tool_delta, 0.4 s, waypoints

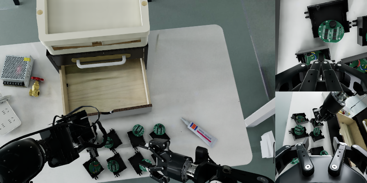R 16 897 90, -78 53 33, -2 -54 84, 61. L -167 1026 143, 0 100 0, 37 0 -93, 0. Camera 1048, 0 95 32, 100 0 0

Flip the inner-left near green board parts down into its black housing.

R500500500500500500501 L500503468500501498500
